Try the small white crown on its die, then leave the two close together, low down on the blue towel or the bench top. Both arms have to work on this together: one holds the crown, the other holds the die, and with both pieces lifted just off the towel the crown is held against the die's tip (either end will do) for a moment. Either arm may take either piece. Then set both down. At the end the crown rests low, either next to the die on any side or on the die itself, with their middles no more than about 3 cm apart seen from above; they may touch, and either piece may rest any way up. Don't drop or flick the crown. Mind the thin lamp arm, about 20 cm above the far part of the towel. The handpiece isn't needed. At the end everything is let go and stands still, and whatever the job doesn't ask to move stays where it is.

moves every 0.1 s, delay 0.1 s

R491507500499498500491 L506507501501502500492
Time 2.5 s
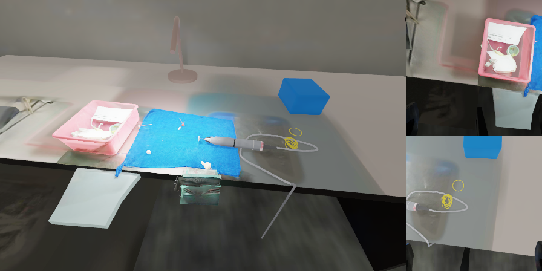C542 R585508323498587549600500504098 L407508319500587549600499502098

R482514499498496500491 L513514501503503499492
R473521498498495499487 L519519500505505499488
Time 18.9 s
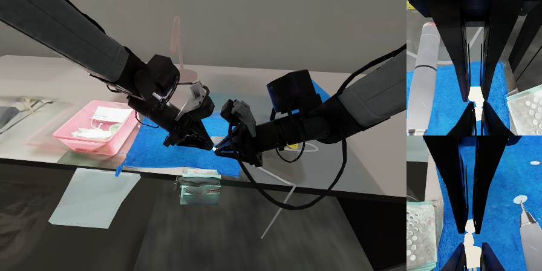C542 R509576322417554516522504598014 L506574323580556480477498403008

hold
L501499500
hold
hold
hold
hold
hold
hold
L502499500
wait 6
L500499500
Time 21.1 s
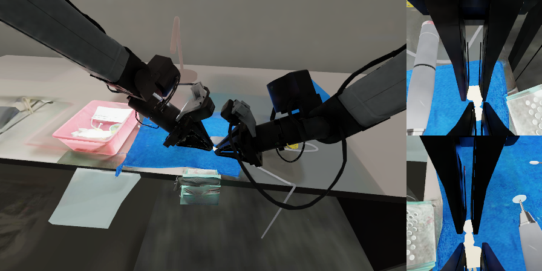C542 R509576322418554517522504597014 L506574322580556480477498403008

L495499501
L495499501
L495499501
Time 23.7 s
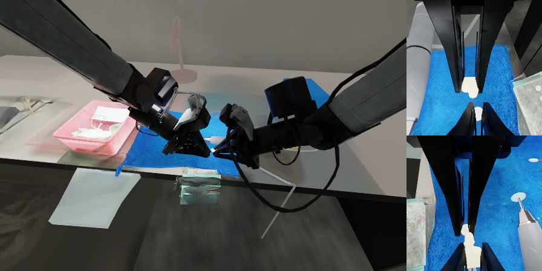C542 R509579324417553518522502598014 L504581323581556480476499403009

R502506496 L499507498
R501504497 L499504499
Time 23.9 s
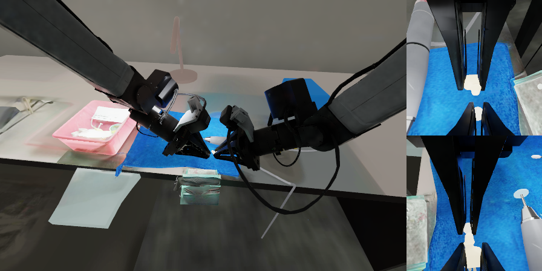C542 R509580323417553517522503598014 L504582323580556479476499403009

R501502498
hold
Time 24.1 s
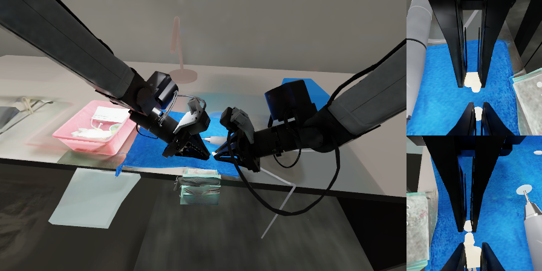C542 R509581323417554517522503597014 L504583322580556479476498403009

hold
hold
L500500500500500500526
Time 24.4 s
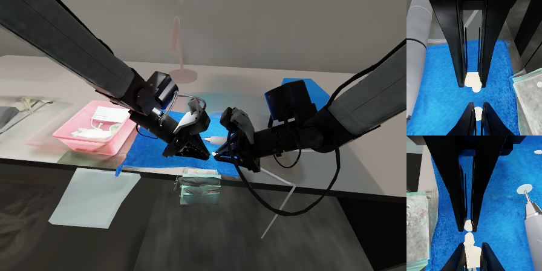C542 R509581323417554517522503597014 L504583323580556479476498403009

L500500500500500500526
L501500500500500500515
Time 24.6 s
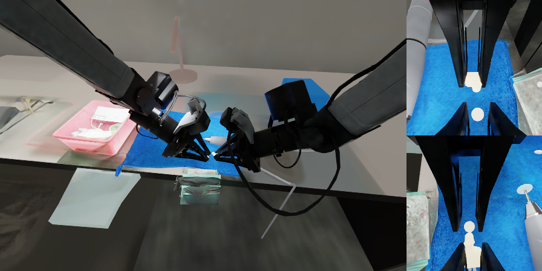C542 R509581322417554517522503597014 L504583322580556479476498403026

L500500500
L500500500
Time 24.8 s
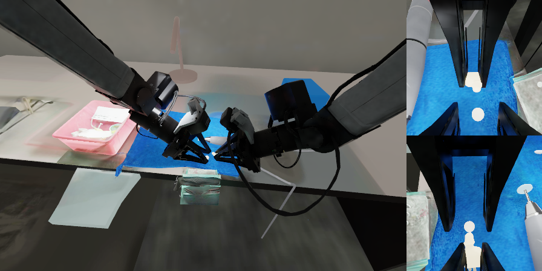C542 R509581322417554517522503597014 L504583323580556479476498403033

hold
L501496501
L501493502501500499500
L501486503502500498500
L500479504503500498500
L493466505503500498500
L486453507503500498500
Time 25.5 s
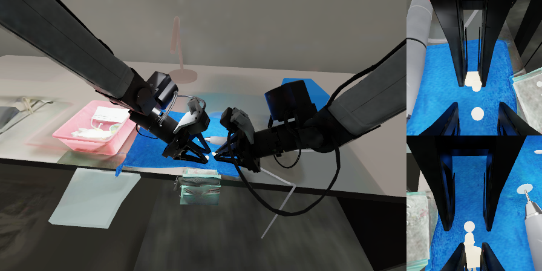C542 R509581322417554517522503597014 L503583322580556478476496403033

L491453511506500496500
R500500500500500496500 L491448516509501495500
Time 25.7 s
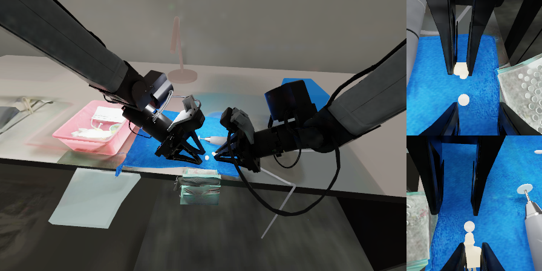C542 R509581322417554517522503597014 L499580321579557477477491403033

R499501500499500493500 L486448513507502496500
R498497504501500494500 L488454513508501496500
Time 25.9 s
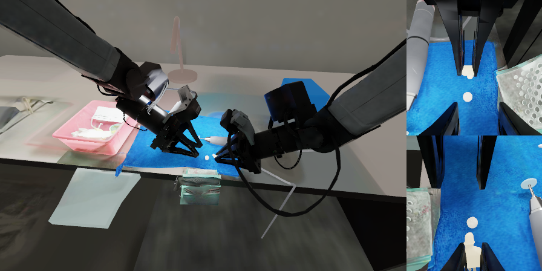C542 R510582322418556515522506597014 L497575322579557476478490403033

R498496507503501491500 L486457517511501495500
R499498506503501488500 L485463513509502496500
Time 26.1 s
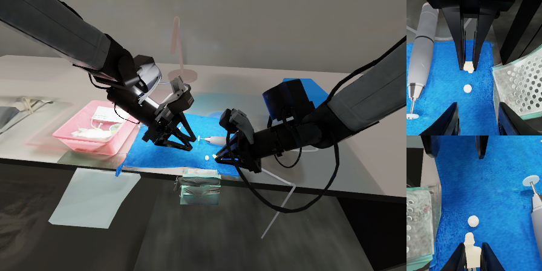C542 R510582321420558514522508597014 L494571323579557476478490403033

R498497507504500487500 L483466513509502496500
R499497508505500489500 L486468514511502495500
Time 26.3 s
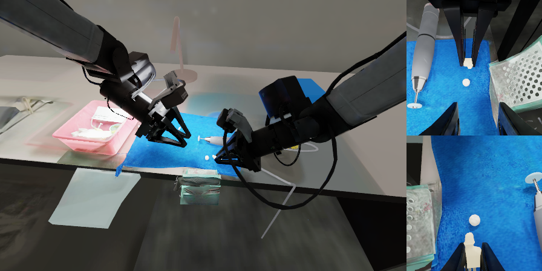C542 R510582321423563512523509597014 L490569324579557476478488403033

R499497508505500491500 L493471512511502495500
R499498508505500490500 L495472510510502496500
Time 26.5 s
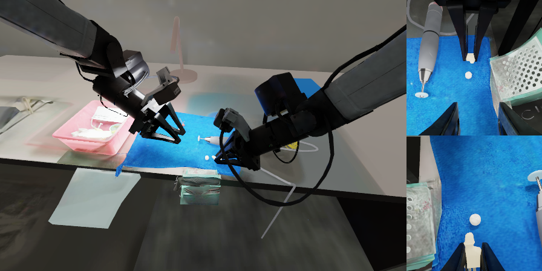C542 R510582321426566511523509597014 L487568325579556476478490403033

R499498508504500489500 L495472509509502496500
R499497508505500489500 L494472510509502496500
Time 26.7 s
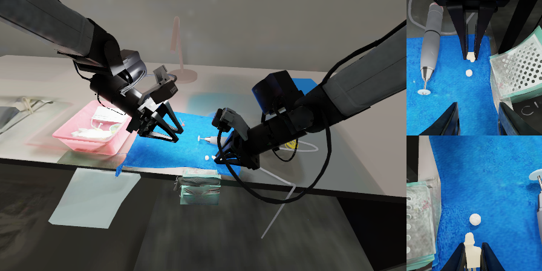C542 R510583321428569510523509597014 L486567325579556476478490403033

R500498508505500489500 L494473510509501497500
R500498508505500489500 L495474510509501497500
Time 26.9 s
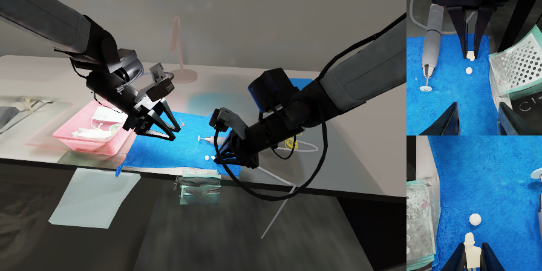C542 R510583321431572509523509597014 L485566326579556476477491403033

R500497508505500491500 L497476508508501497500
R500498508504500487500 L500476508508501497500
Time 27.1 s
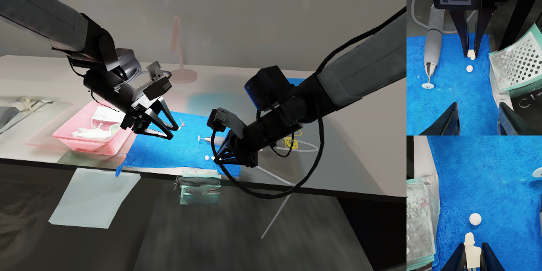C542 R509583321434574509523509597014 L484566326580556476477491403033

R501499508502500482500 L502477507507501497500
R500499509502499478500 L502477506507501497500
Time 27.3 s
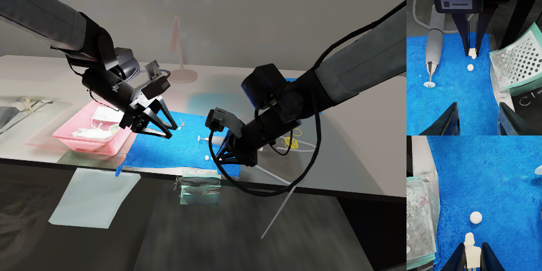C542 R510583320439579507524510597014 L483566326580556477477492403033

R499500512503499477500 L502478506507501497500
R498500513504499480500 L502478506507501498500
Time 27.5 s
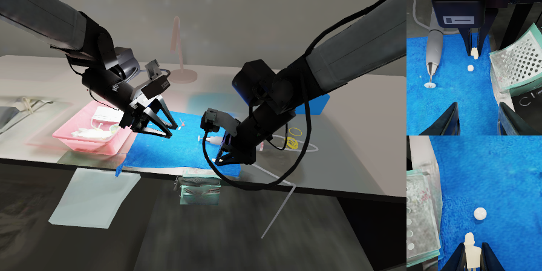C542 R510583320449586504524510596014 L483565326580556477477493403033

R499500513505499484500 L502481506506500498500
R500500512505499489500 L501487504504500498500
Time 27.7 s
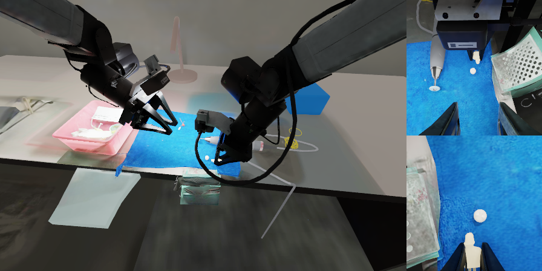C542 R510583320457590502524509597014 L483562327580556478476496403033

R500499511505500493500 L500495501
R500499510505500495500
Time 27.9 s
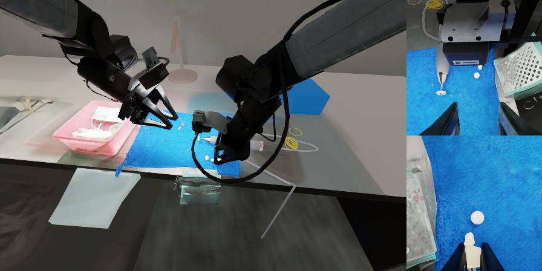C542 R510583320460592502524508597014 L484560328581555479476499403033

R500499508505500496500
R499498508504500497500
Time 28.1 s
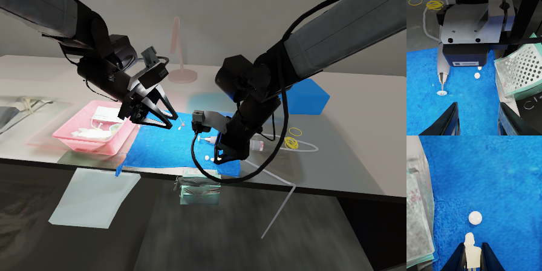C542 R510583321461592503524507597014 L484560328581555480476499403033

R499499507504500497500
R499499506503500498500
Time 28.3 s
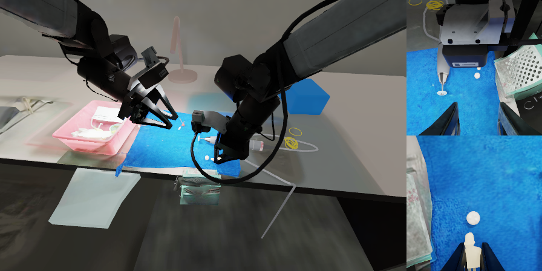C542 R510583322463593504524505597014 L484560328581555480476499403033

R499499504
R499499502
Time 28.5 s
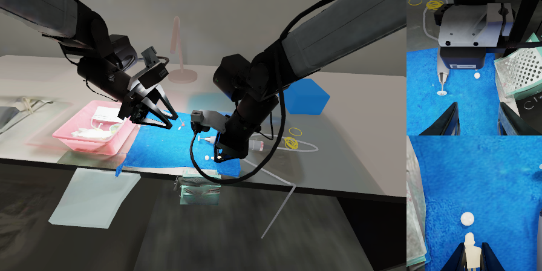C542 R510583322464593506525504597014 L484560328581555480476499403033

R499498501
hold
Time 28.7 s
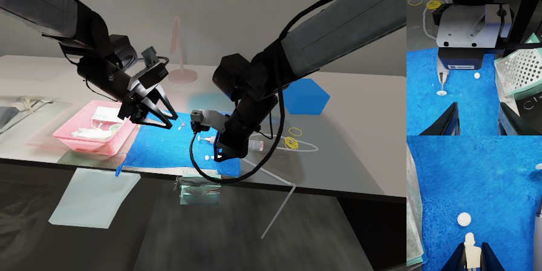C542 R510583323465593506525503597014 L484560328581555480476499403033

hold
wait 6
R499499500500499501520
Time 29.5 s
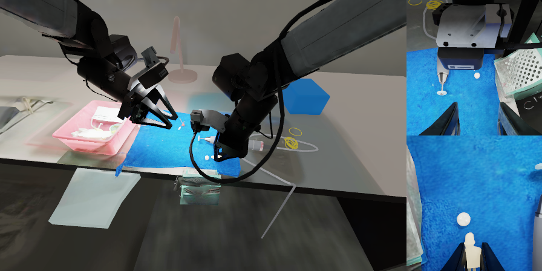C542 R510583323465593507525503597014 L484560328581555480476499403033

R499499500500499500520
R499499500500499500512
